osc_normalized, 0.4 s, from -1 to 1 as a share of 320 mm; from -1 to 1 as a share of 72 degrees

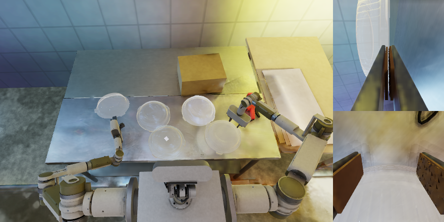R 544 -429 32, 7 -7 -99, -73 -68 0, 58. L 575 394 94, 94 25 -25, -24 -6 -97, 0. Camera -94 34 1317, 51 0 -86, -2 -100 -2

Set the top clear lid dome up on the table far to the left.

[0.000, 0.000, 0.000, 0.000, 0.000, 0.000, -0.38, 0.001, 0.008, -0.051, 0.000, 0.000, 0.000, 1.00]
